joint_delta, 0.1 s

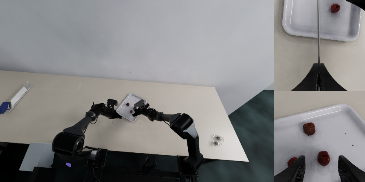R joints 43 122 -65 0 -15 -1, 384 64 53, 59 55 -60, 68 -73 0, 46. L joints -8 80 -42 -23 42 26, 265 210 116, 27 -28 -92, -33 -92 19, 1. Camera -116 30 919, 62 4 -79, 7 -100 1

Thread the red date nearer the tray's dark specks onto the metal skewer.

R498541465502493501499 L569440532453565559499
